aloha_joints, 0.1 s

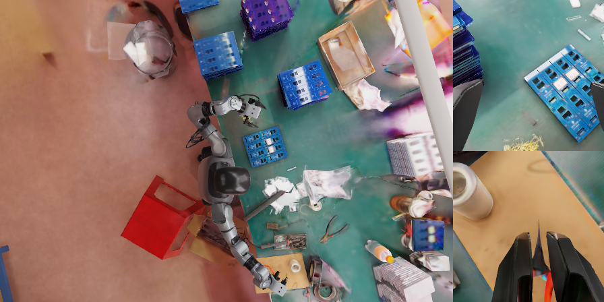R joints -48 -64 -25 44 -4 72 49, 275 -468 106, 51 -21 -83, -44 -90 -4, 12. L joints 60 58 110 -32 -83 63 -47, 152 283 238, 75 -28 -59, -35 -94 1, 82. Camera 84 116 2019, -4 1 -100, 100 5 -4
[1.054, 1.004, 1.918, -0.567, -1.448, 1.105, -0.819, 1.00, -0.838, -1.111, -0.440, 0.760, -0.063, 1.265, 0.849, 0.15]

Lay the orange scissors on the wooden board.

[1.054, 1.004, 1.918, -0.567, -1.448, 1.105, -0.819, 1.00, -0.815, -1.122, -0.427, 0.748, -0.074, 1.266, 0.848, 0.00]
